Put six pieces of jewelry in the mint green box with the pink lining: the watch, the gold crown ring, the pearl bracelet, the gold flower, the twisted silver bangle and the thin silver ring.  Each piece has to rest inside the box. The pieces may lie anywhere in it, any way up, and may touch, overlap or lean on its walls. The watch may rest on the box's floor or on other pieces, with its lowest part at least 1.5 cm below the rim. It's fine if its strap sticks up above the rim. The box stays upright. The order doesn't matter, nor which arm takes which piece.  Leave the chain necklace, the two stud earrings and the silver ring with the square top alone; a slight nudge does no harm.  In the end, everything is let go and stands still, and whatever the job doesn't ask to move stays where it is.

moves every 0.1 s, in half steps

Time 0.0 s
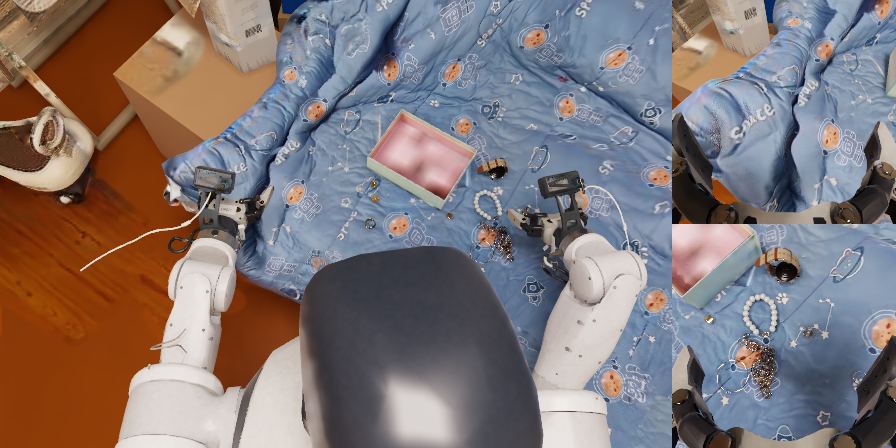C570 R603775363481560577598504521127e585767250 L455762371516528595599500483126e435753234

R488520509485502498489
R478540518472506495489
R466542528467504494482
R464544528465504493487e533488555
R465544530467504492481e541484560
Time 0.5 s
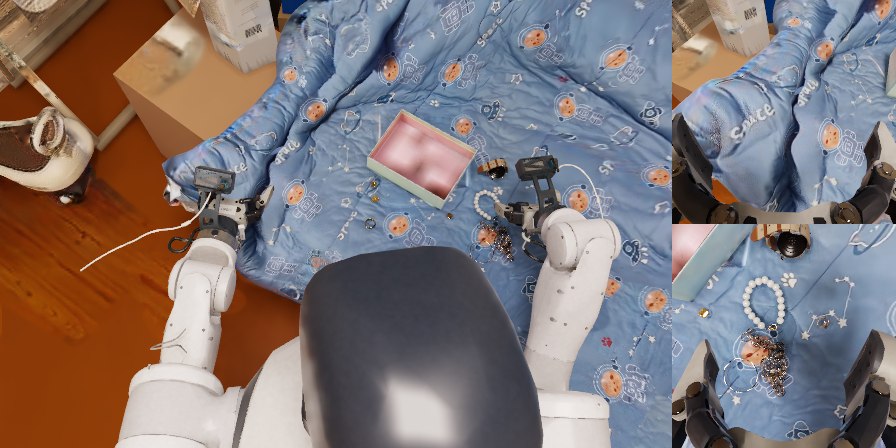C570 R597786368488580559599504514104e588766260 L455762371516528595599500483126e435753234

R468548527467502492487
R478528518481500497493
R482520517482502496488
R483528515478504495488e578464537
R485530514478502494492
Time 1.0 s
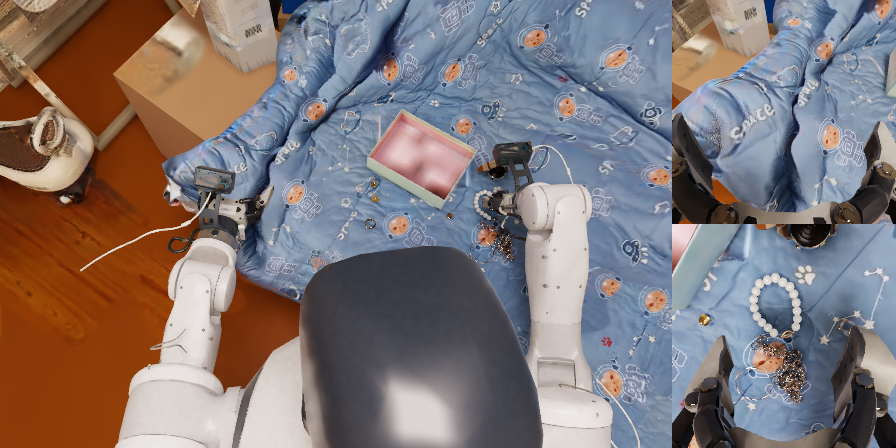C570 R591794372492591541599504510084e598760271 L455762371516528595599500483126e435753234

R494520508486500493500
R492514508491500496489
R492514508489502497489e530474527
R494514508489502497493e532472529
R500510506491500496500
